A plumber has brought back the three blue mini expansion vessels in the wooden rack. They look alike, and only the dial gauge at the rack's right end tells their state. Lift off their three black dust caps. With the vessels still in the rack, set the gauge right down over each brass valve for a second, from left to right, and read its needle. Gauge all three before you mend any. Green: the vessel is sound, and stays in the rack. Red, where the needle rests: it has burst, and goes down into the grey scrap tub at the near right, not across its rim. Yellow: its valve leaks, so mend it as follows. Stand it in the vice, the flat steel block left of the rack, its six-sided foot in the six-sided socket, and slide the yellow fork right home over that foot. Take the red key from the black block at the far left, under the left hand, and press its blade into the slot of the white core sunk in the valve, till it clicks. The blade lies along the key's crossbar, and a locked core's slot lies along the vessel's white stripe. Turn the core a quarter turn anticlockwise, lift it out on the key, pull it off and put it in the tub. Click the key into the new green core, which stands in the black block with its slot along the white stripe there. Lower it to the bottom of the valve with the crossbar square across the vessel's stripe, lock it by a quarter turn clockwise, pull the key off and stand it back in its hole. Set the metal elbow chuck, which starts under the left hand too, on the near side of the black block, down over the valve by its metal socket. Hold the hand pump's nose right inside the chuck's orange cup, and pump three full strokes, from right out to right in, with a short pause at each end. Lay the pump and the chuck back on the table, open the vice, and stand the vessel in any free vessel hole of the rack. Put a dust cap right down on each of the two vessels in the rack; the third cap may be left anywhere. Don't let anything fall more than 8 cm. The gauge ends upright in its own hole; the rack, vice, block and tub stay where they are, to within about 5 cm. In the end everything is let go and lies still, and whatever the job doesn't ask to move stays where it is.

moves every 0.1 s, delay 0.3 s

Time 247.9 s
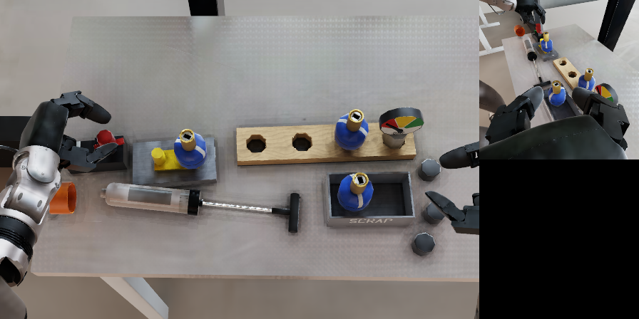C567 R552670317419542540544501590037e553670249 L442694345575562523470501595036e427652277

L499511499
L500508499
L501505499
L500503499
L501502499500501501470
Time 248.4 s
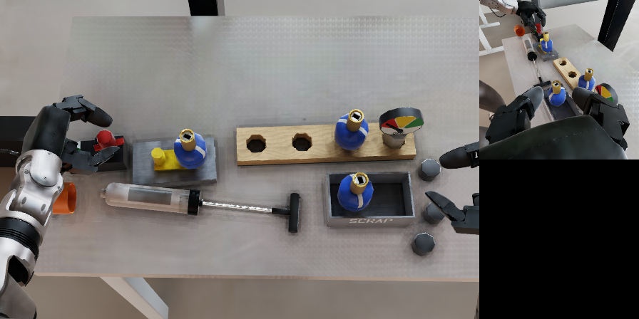C567 R552670317419542540544501590037e553670249 L442697345575562524469501595036e429653278

L501502499500501501470
L502502499500501501478
L501502499500501501490
L501502499500500501490
L501502499499500501490
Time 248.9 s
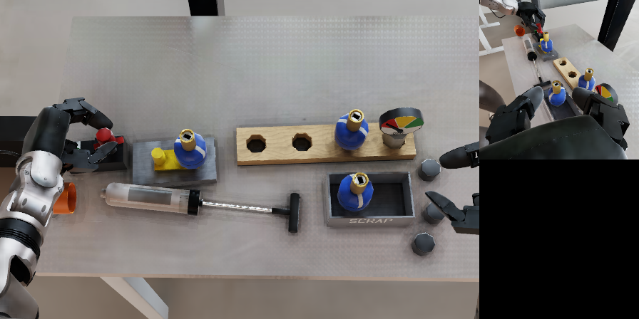C567 R552670317419542540544501590037e553670249 L442698345575562524469501595022e429654278

hold
hold
hold
hold
hold
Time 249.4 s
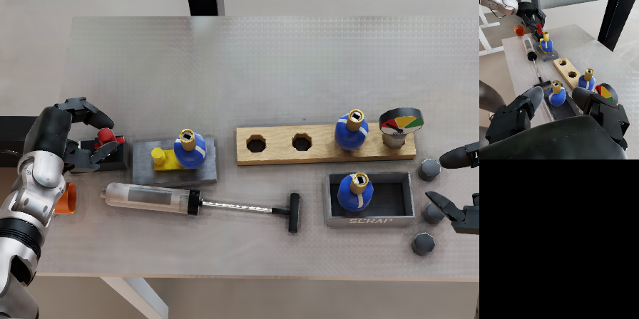C567 R552670317419542540544501590037e553670249 L442698345574563524470500595022e429653278

L499495499
L499488499
L500483500
L499479502
L499476504503499498490
L499472505503499498490
L500469505503499498490
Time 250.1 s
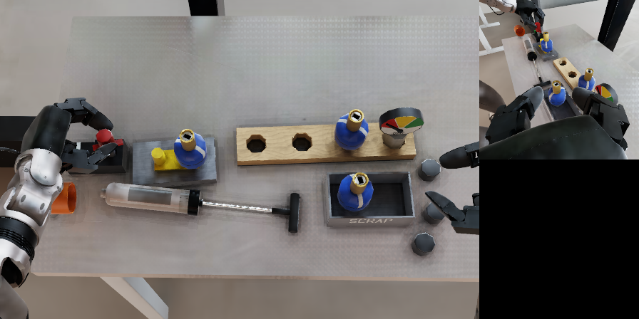C567 R552670317419542540544501590037e553670249 L442696344573565520471502596022e427651277

L501466505504499498490
L506464505504502498490
L511463505504506498490
L519467504504512499490
L525472503504517499490
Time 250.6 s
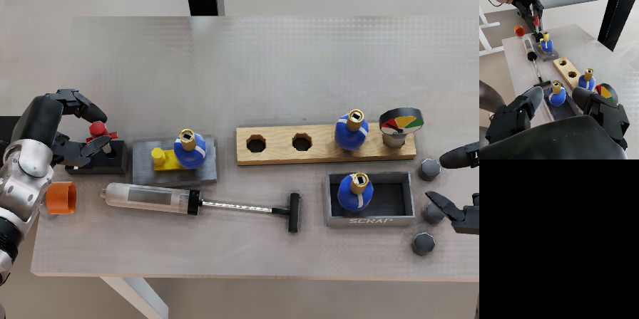C567 R552670317419542540544501590037e553670249 L442688344573565520471503596021e423647276

L530476502504520499490
L532479501504522499490
L534480501503523499490
L534479501503523499490
L533480501504523499490
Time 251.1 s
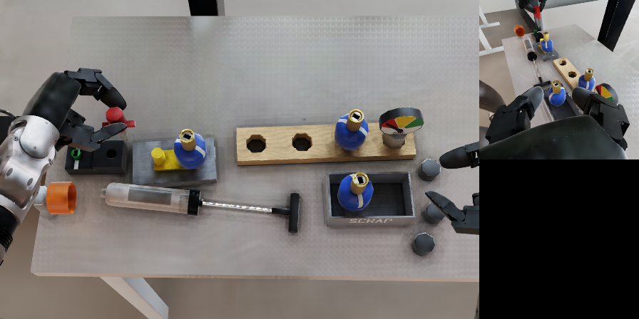C567 R552670317419542540544501590037e553670249 L451678343577564504493503600021e423642278

L530481500504521499490
L521485501504515499490
L517485502503512499490
L516486502503511499490
L515486503504509498490
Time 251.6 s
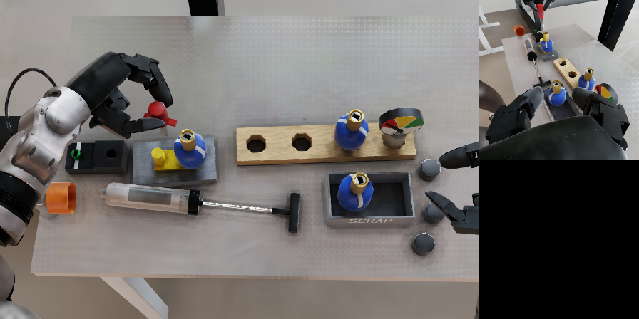C567 R552670317419542540544501590037e553670249 L466672342574563478526503597021e427641284

L511492503504507498490
L509496503504506498490
L508495504504504498490
L504496504504502499490
L503497504503501498490
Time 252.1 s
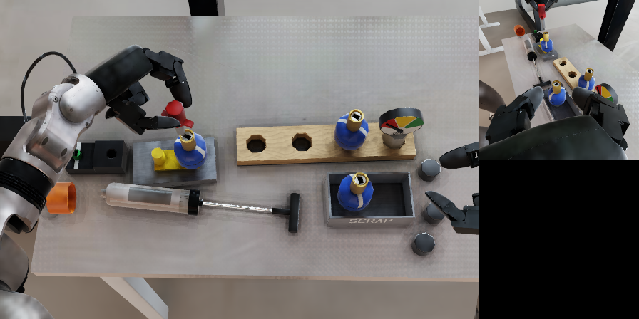C567 R552670317419542540544501590037e553670249 L471672341571563468539503592021e430641287

L503498504503501498490
L502500504503500498490
L501498504503500498490
L502496504503500498490
L502494504503500498490
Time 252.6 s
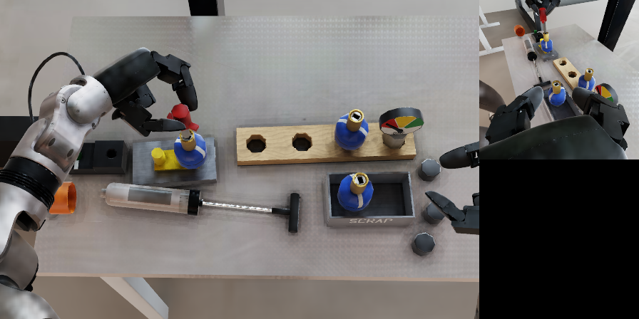C567 R552670317419542540544501590037e553670249 L472674341570563466541503591021e432643288

L502493503503500498490
L502493503503500498490
L502493503503500498490
L501494503503500499490
L501494503
L501496502
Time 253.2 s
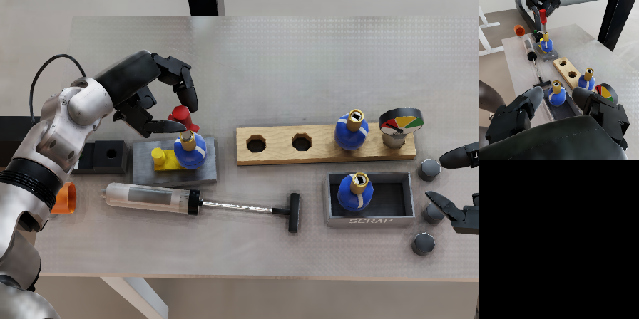C567 R552670317419542540544501590037e553670249 L472675342570563467541502591021e432643288

L501496501
L500497501
hold
hold
hold
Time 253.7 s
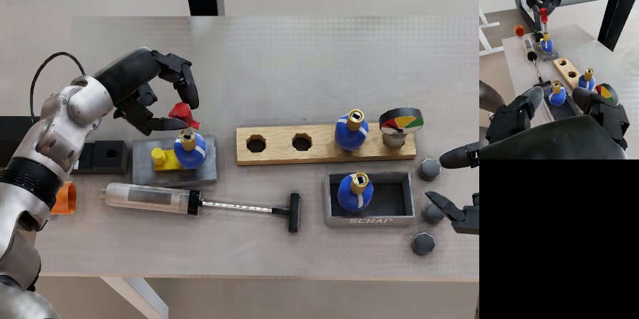C567 R552670317419542540544501590037e553670249 L473674342571563468542500591021e432643288

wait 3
L499501500498500499490
L498501500496500498490
L499501500496499498490
hold
L502500499
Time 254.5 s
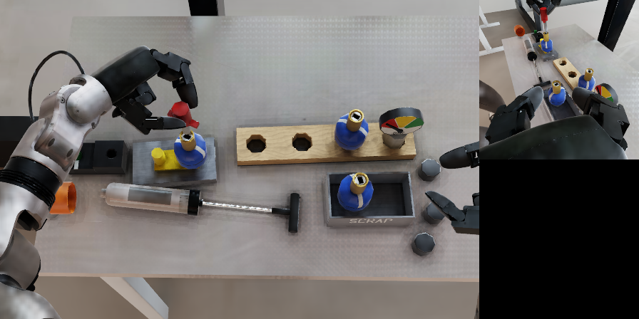C567 R552670317419542540544501590037e553670249 L472673342570563468541501591021e432643288

L502500499
L502500499
hold
hold
hold
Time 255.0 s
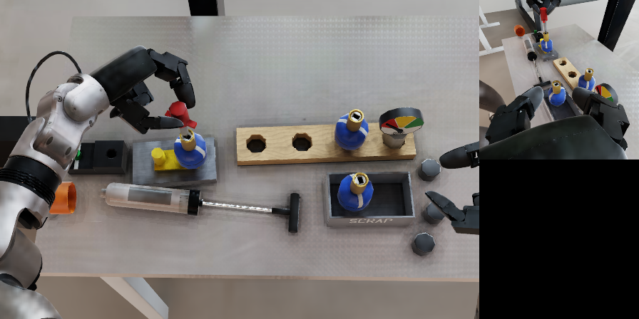C567 R552670317419542540544501590037e553670249 L472674342571562467541502591021e432643288

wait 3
L500499499500501501490
L501498498
L501499499
hold
L498500501
hold
hold
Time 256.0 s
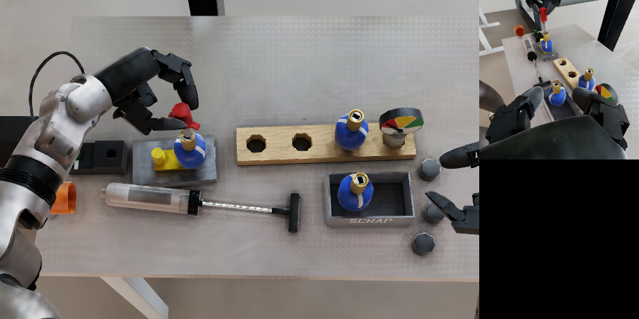C567 R552670317419542540544501590037e553670249 L473673342571561465542503591021e432643288

hold
hold
L499500500501499501490
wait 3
L500503500
L500505500
L500508500
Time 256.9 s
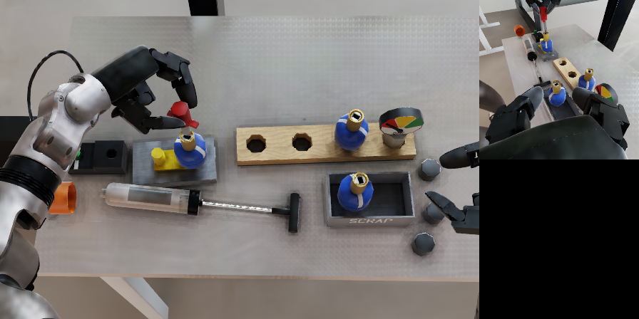C567 R552670317419542540544501590037e553670249 L472673342571562467541502591021e432643288

L500509499
L500509499
L500509500
L500507500
L500506499
L500503499
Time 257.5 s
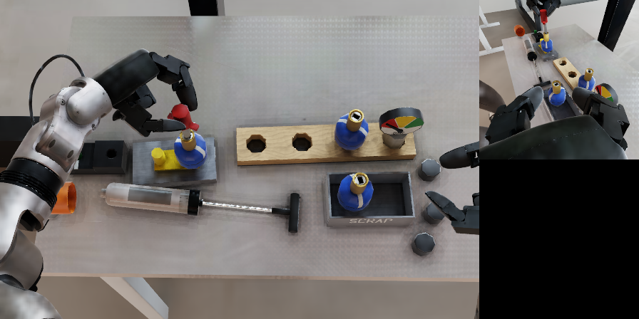C567 R552670317419542540544501590037e553670249 L472675342571562467541502591021e432644288

L501502499
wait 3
L500501499500493500490
L500501499500485500490
L500501499499479500490
L500501500498477500490
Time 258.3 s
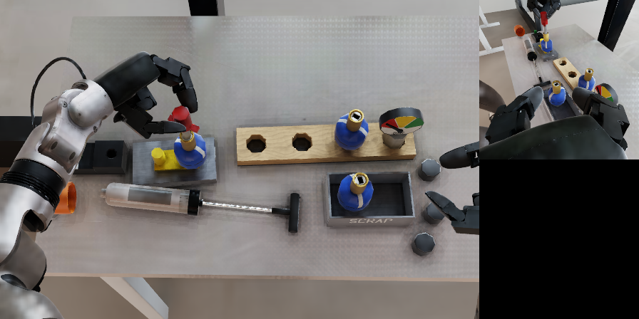C567 R552670317419542540544501590037e553670249 L472676342571562468540502592021e433644288

L499501500498477500490
L499500499498477500490
L499500499498477500490
L499501499498477500490
L499500499499477500490
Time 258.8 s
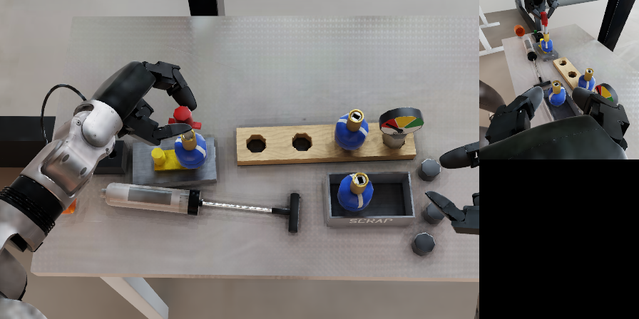C567 R552670317419542540544501590037e553670249 L473676342577563490512501599021e429645284

L500500499499477499490
L499501499498478499490
L499500499498478499490
L498501499498486500490
L498501498499493501490
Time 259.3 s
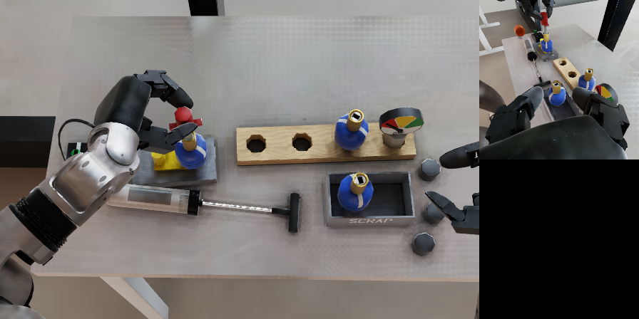C567 R552670317419542540544501590037e553670249 L473676342576562517478501597021e429648283

L499501498499499500522
L500501499499500500522
L500501499499500500516
L500500499500500500512
L500499500500500500509
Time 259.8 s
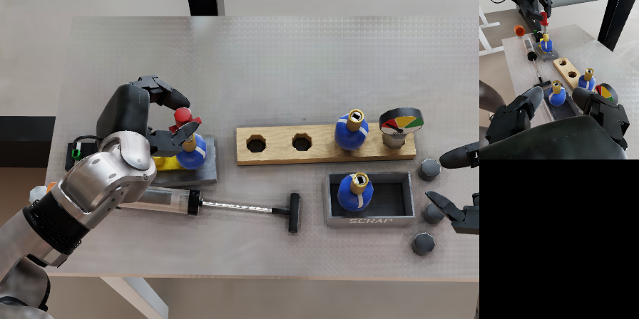C567 R552670317419542540544501590037e553670249 L473677342573563527463503593024e432651283

L500499500500500500507
L500500500500500500506
L500499501501500500505
L500499501501500500505
L500499501501508500505
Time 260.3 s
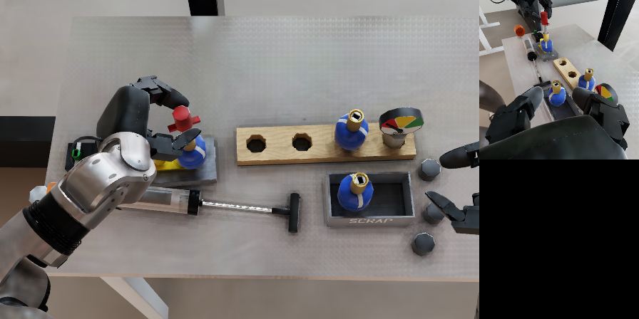C567 R552670317419542540544501590038e553670249 L473677342573563527463504593033e431651283

L499500500501515500505
L498501501501520502505
L500502500501522502505
L500501501501523502500
L498502501501523501500
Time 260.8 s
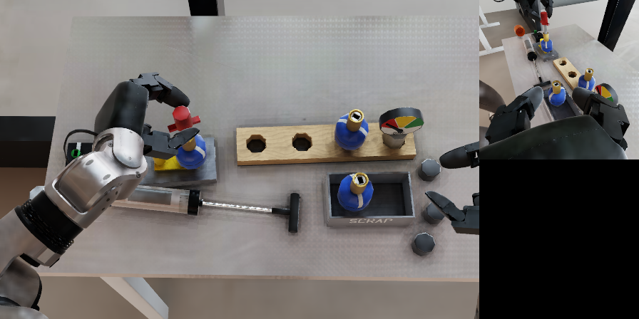C567 R552670317419542540544501590038e553670249 L472676342576562519473503596034e430649282

L498502501502523501500
L497502501502523502500
L497501501502522502500
L497501501501522502500
L498502500501522502500
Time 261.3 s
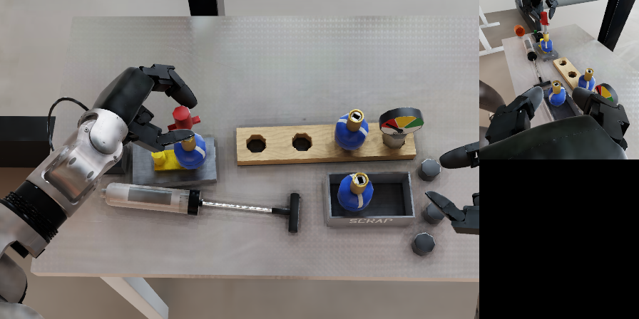C567 R552670317419542540544501590038e553670249 L473677342578562494506502600034e429645283

L498502500501522502500
L497502500501515501500
L496501500501507501500
L497500500500502501472
L499499500500501501472
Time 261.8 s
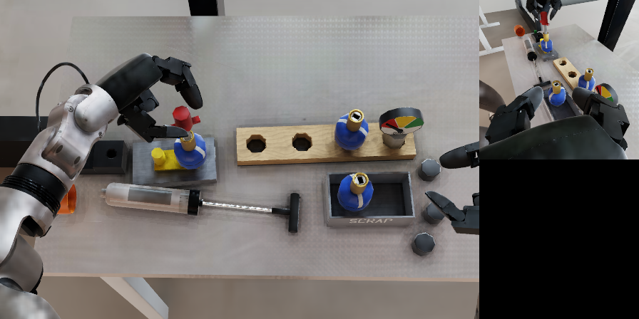C567 R552670317419542540544501590038e553670249 L473677343572563470538500592034e432645287

L499499501500500500479
L499500500500500500490
L499500500500500500490
L500500500500500500490
hold
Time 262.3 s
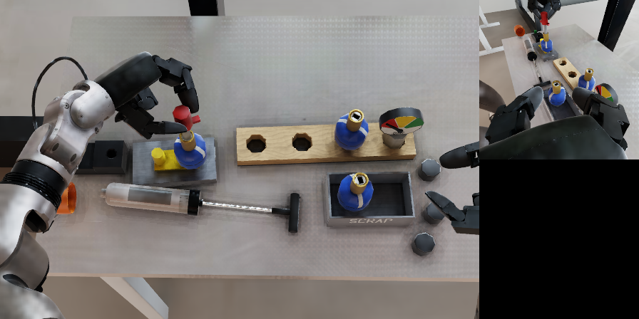C567 R552670317419542540544501590038e553670249 L472677342570563468542500591022e433645288

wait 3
L499500501500492500490
L499500501500485500490
L500500499499480500490
L501500499499479499490
L501500499499479499490
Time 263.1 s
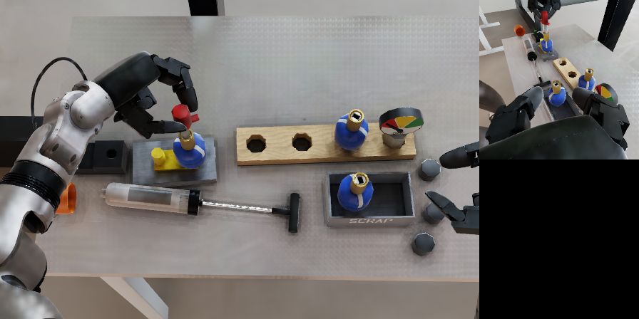C567 R552670317419542540544501590038e553670249 L472677343571564471538500593022e433645287

L501500500499479499490
L499500500499478499490
L500500499499478499490
L499499499499478499490
L500500499499478500490
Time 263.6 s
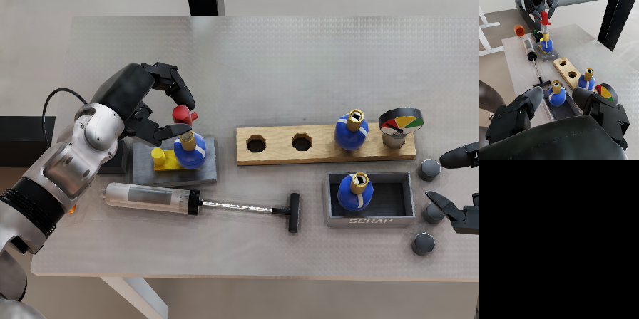C567 R552670317419542540544501590038e553670249 L472677343576564494508500600021e429645283

L501500499499479499490
L501500499499480499490
L500500499500487499490
L500500498500494500490
L499494499
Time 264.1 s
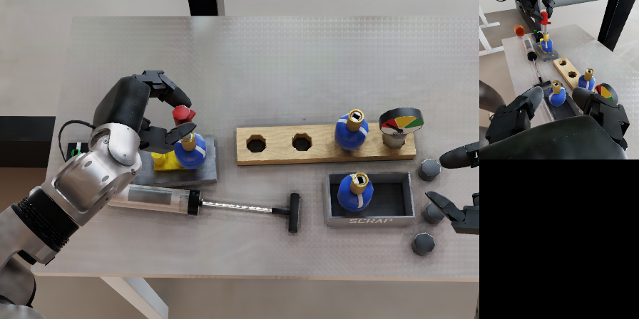C567 R552670317419542540544501590038e553670249 L472677343575564518476501597021e429648283

L501488499
L501482499
L501479500
L501480500
L500481500
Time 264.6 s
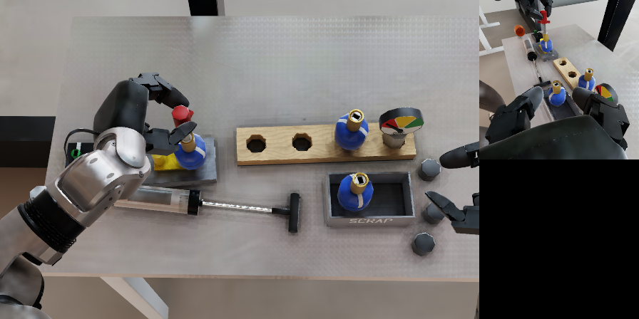C567 R552670317419542540544501590038e553670249 L472675342573565524468501595021e431649283

L500487500
L500492500
L500496500
L501497500
L501497501
